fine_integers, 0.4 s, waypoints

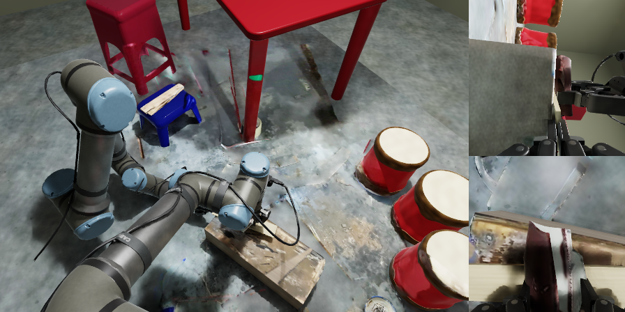R 495 -73 127, -2 -2 -100, 58 -81 0, 51. L 416 27 97, 57 -81 16, 1 19 98, 5. Camera 260 -400 1034, 29 51 -81, 87 -49 0
49464,-7329,12653,29802,9622,-428,5085,41559,2687,9735,13322,5091,4081,535

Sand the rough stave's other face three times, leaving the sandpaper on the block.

50879,-9090,12745,29798,9612,-427,1129,41562,2694,9714,13322,5090,4084,38
